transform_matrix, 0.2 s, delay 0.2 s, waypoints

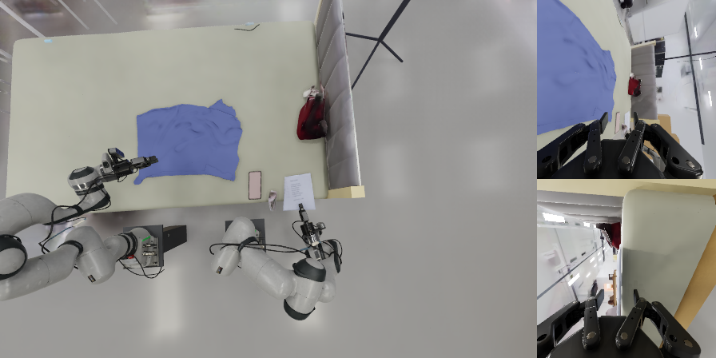R 143 -641 7, 97 24 -7, -7 -1 -100, 64. L 422 99 234, 30 -91 -30, 0 -31 95, 55. Camera 183 -469 1315, 10 0 -100, -6 -100 -1
right matrix: 0.244 -0.065 0.968 0.143 -0.970 -0.014 0.243 -0.641 -0.002 -0.998 -0.067 0.007; gripper: 0.064
left matrix: 0.954 0.004 0.301 0.422 0.288 -0.311 -0.906 0.099 0.090 0.950 -0.298 0.234; gripper: 0.055

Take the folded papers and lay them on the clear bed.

right matrix: 0.251 -0.068 0.966 0.144 -0.968 -0.015 0.250 -0.640 -0.003 -0.998 -0.070 0.007
left matrix: 0.954 0.008 0.299 0.421 0.286 -0.321 -0.903 0.098 0.089 0.947 -0.309 0.233
